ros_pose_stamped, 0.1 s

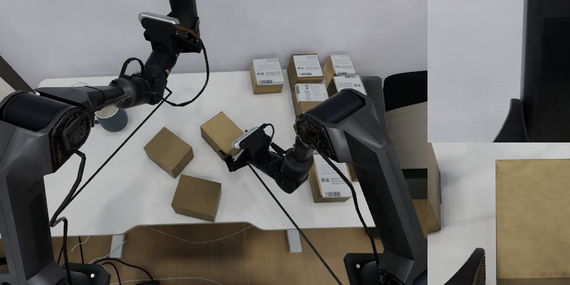R 376 -54 70, 69 53 -49, 61 -79 0, 99. L 584 72 342, 93 -37 8, -37 -93 0, 62. Camera -1 3 770, 48 1 -88, -3 -100 -3
right_pose: {position: {x: 0.3756, y: -0.0538, z: 0.0697}, orientation: {x: -0.817, y: -0.280, z: -0.477, w: 0.163}}
right_gripper: {position: 0.0995}
left_pose: {position: {x: 0.5841, y: 0.0721, z: 0.3425}, orientation: {x: 0.667, y: -0.130, z: 0.721, w: 0.136}}
left_gripper: {position: 0.0620}

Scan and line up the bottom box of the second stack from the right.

right_pose: {position: {x: 0.3975, y: -0.0403, z: 0.0394}, orientation: {x: -0.821, y: -0.274, z: -0.476, w: 0.157}}
right_gripper: {position: 0.0998}
left_pose: {position: {x: 0.5831, y: 0.0697, z: 0.3422}, orientation: {x: 0.668, y: -0.129, z: 0.720, w: 0.136}}
left_gripper: {position: 0.0447}
